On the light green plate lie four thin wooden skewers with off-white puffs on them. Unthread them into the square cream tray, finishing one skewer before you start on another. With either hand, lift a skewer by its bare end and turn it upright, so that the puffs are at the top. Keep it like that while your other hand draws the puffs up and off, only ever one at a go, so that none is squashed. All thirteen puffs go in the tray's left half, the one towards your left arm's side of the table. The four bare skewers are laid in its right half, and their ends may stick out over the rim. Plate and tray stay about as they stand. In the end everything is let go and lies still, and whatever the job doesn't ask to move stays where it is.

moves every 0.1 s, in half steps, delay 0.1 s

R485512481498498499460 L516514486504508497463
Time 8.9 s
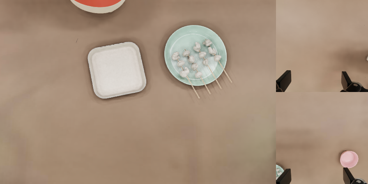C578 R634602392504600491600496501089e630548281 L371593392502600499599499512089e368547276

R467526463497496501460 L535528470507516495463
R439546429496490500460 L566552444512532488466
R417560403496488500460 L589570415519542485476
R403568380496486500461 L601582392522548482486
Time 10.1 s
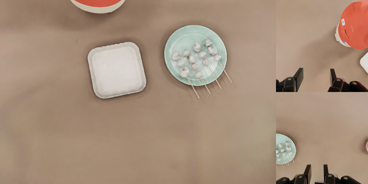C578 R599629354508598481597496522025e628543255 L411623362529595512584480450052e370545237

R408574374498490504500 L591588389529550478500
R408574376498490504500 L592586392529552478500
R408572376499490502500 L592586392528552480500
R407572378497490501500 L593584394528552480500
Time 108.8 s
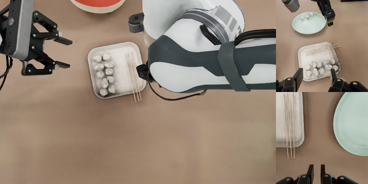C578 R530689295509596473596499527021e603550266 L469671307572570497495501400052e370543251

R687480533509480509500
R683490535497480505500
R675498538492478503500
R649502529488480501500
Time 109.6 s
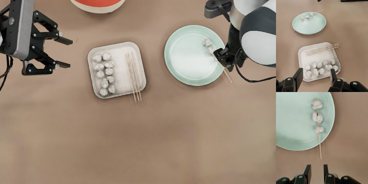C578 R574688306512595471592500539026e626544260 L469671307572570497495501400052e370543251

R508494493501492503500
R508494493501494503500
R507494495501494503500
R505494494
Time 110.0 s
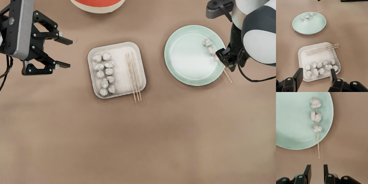C578 R575688306513595471591500541026e626544260 L469671307572570497495501400052e370543251

R504496496
R504498497
hold
hold
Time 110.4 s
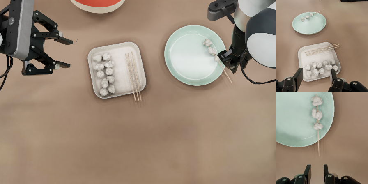C578 R575687305512595472591501542026e628544259 L469671307572570497495501400052e370543251

R498502504
R498502504
R498502504
R496502503
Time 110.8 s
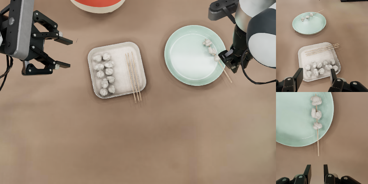C578 R576687305512595472591501542026e628543259 L469671307572570497495501400052e370543251

R496502503
R496502503
R498502504
R499532497
R501560494
R503592486
R504616478499502502500
R504610475
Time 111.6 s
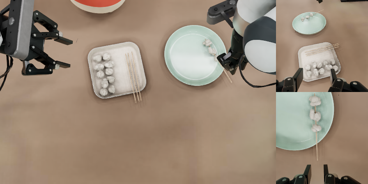C578 R576693305512596473590500543026e624544261 L469671307572570497495501400052e370543251

R503596477
R499580479
R498568481
R495548487499504502475
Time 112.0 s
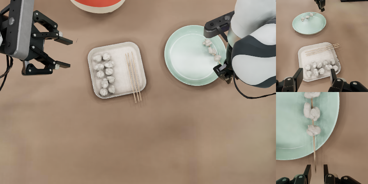C578 R578706302512595472590501543025e615547268 L469671307572570497495501400052e370543251

R495532488499504502475
R493518492499504502478
R491510496499502502489
R490506497
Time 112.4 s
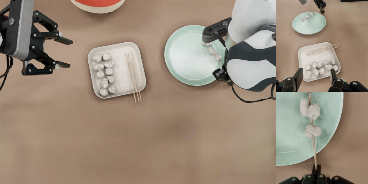C578 R578710300513595472591500542003e611548270 L469671307572570497495501400052e370543251

R490506497
R493490496
R495472497
R496442500
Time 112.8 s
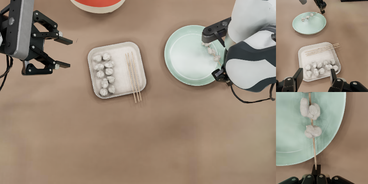C578 R578710300512595472591501542003e611548270 L469671308572570497495501400052e370543251

R497414501
R502404501
R508406502
R513430500
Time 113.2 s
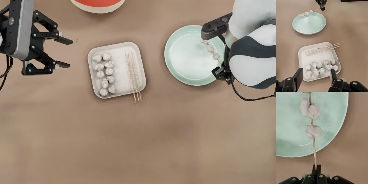C578 R575703300511595471590503543003e616546266 L469671308572570497495501400052e370543251

R518454500502504496498
R522474500503504495498
R525484499501504494498
R528488498502504492498
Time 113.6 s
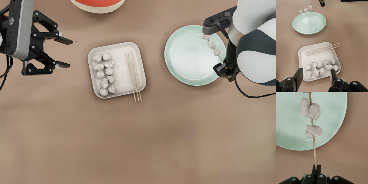C578 R574697300509595472590504543003e622544262 L469671308572570497495501400052e370543251

R525488499501504494498
R520488501500504496498
R513488500
R506492501
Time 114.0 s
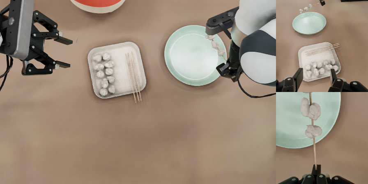C578 R577697300511595471591502542003e623544262 L469671308572570497495501400052e370543251

R503496499
hold
hold
hold
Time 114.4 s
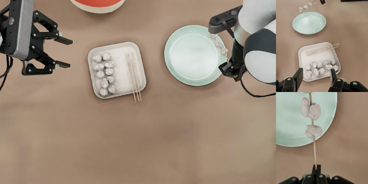C578 R578695300511595471591502541003e625544261 L469671308572570497495501400052e370543251

hold
R497502501
R497502501
R497502501
R497502501
R497502501
R482500509503488504498
R465496516505478507498
R435488532511458514498
R407484543515442523498
R389482552518432527498
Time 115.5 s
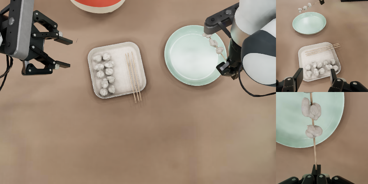C578 R574694302511596475586503551003e624544260 L469671308572570497495501400052e370543251

R381482555518426527498
R380486557518424527498
R379488558518424527498
R381490559517424529498
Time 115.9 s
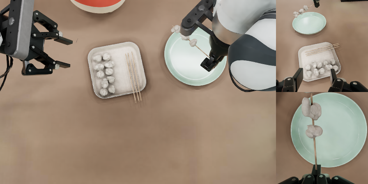C578 R558689309504599487563508577003e622544260 L469671308572570497495501400052e370543251

R382490558517424529498
R382494553514426534498
R381496546512430539498
R387500538507434548498
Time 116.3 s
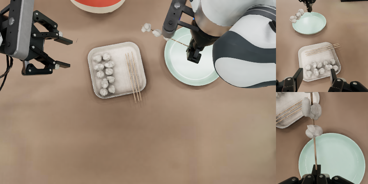C578 R542686317492600495529507595003e618545262 L469671308572570497495501400052e370543251

R401504533506444550498
R426508528506458541498
R438510525505464540498
R454510522504474533498
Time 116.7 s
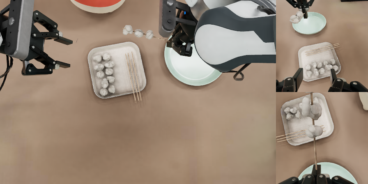C578 R530685320471595491502510599003e614546264 L469671308572570497495501400052e370543251

R454512522503474539498
R462510522504480533498
R461514516497478546498
R458516513492476556498
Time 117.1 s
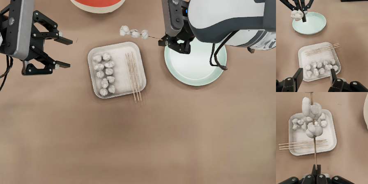C578 R524685321456589486488510599003e611547267 L469671308572570497495501400052e370543251

R454516513489474568498
R454518520489474572498
R455522522489476575498 L522488509
R454526524490476573498 L545474518
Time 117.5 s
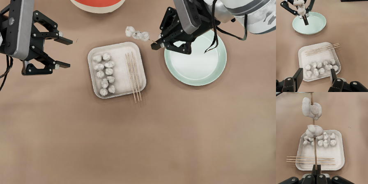C578 R519685318433568471472512595003e608550274 L469671308572570497495501400052e370543251

R454528524489478572498 L586452534
R454532524489478571498 L620438546
R458534526492484561498 L643432553
R462536526494488548498 L654432559
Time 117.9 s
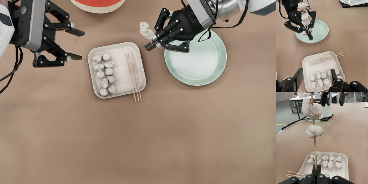C578 R514685317418538456455508589003e603558288 L479663311572569498494503400052e372543252

R471532523497496532498 L655444557496498504500
R474524521502500519498 L655454557496496504500
R479516519504502511498 L636486545496496504500
R483508516505504507498 L619514535494496504500
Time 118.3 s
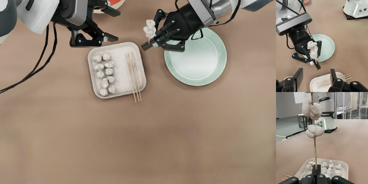C578 R512688318416523451450504587003e598567299 L499652318572569498494503400052e380544258

R486506515506504505498 L596542523496498503500
R489510513504504504498 L581556516
R492512512503504504498 L556544512
R496512509 L539528511
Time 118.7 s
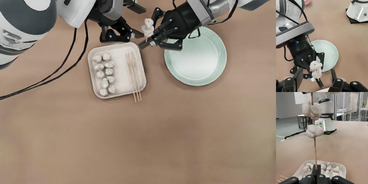C578 R511688319416522451450502587003e598568299 L512655320571570497494501400052e389547265

R499512506 L526514511
R500508504 L517504511
L512502508
L508502506
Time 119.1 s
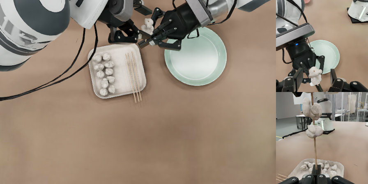C578 R510690320415522452451501587003e598569301 L515658321571570497495501400052e393549268

L505504503
L503504504
L501504503
hold
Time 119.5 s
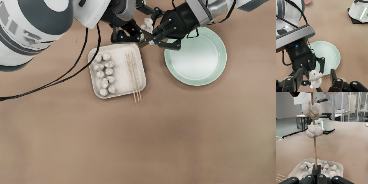C578 R510690321415521452451501587003e597569301 L516658322571570497495501400052e394549268

hold
hold
hold
hold
L498498499498500499460
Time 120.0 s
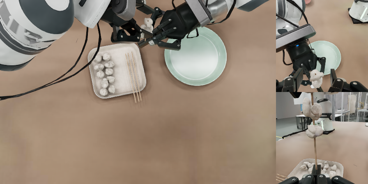C578 R510690321415521452451501587003e597569301 L516658322571570497495501400052e394549268

L496498500498500499460
L496498500500500500460
L496498498500500500465
L497498496500500500475
